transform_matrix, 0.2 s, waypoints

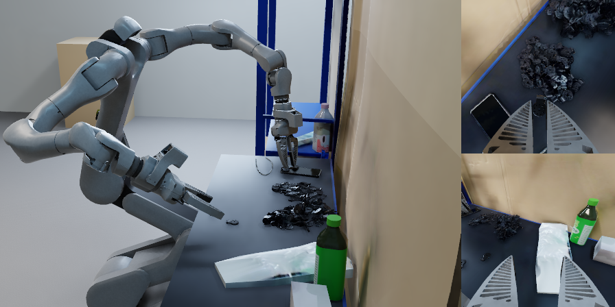R 359 -488 190, 74 35 -57, 42 -91 0, 93. L 570 147 76, 15 -18 -97, -81 -58 -2, 26. Camera 536 -1769 813, -9 93 -34, 99 10 0
right matrix: 0.521 0.422 0.742 0.359 0.238 -0.907 0.348 -0.488 0.820 -0.004 -0.572 0.190; gripper: 0.093
left matrix: 0.566 -0.811 0.150 0.570 -0.791 -0.585 -0.181 0.147 0.235 -0.016 -0.972 0.076; gripper: 0.026

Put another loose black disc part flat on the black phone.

right matrix: 0.520 0.423 0.742 0.359 0.240 -0.906 0.348 -0.488 0.819 -0.003 -0.573 0.190; gripper: 0.094
left matrix: 0.661 -0.728 0.183 0.604 -0.704 -0.686 -0.185 0.209 0.260 -0.007 -0.966 0.068; gripper: 0.019
